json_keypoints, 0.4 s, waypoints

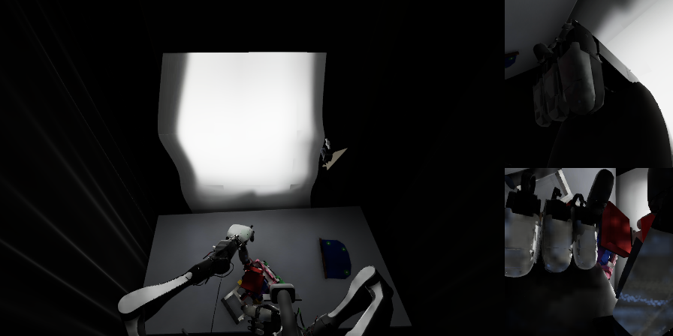R 203 87 196, 52 77 36, -36 -18 91, 34, tips 30 106 76, 33 45 81, 25 75 10, 40 75 -2, 55 74 -17. L 438 66 189, -14 -72 -68, 98 -19 0, 83, tips 29 -130 72, 32 -20 77, 16 -73 11, 31 -72 -3, 44 -72 -18. Camera -56 55 1193, 70 -2 -71, -4 -100 -2
{"right": {"points": [140.7, -5.9, 152.6, 213.1, 91.8, 171.2, 193.7, 82.0, 220.3], "thumb": [29.7, 105.6, 75.7], "index": [32.8, 45.1, 80.8], "middle": [24.8, 74.8, 9.9], "ring": [40.1, 74.7, -1.6], "little": [55.1, 74.2, -17.5]}, "left": {"points": [455.0, 151.8, 271.0, 488.5, 56.2, 188.6, 387.4, 75.9, 189.1], "thumb": [28.7, -130.2, 72.1], "index": [31.7, -20.5, 77.5], "middle": [16.2, -72.7, 10.9], "ring": [30.5, -72.4, -3.5], "little": [43.9, -71.9, -17.8]}}

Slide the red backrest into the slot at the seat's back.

{"right": {"points": [142.6, -3.5, 150.3, 213.2, 94.0, 174.6, 192.4, 83.6, 221.0], "index": [32.8, 45.0, 80.9]}, "left": {"points": [463.0, 141.6, 268.9, 499.0, 45.1, 186.6, 392.0, 66.4, 187.2], "thumb": [28.9, -129.4, 72.2], "index": [31.7, -20.7, 77.4]}}
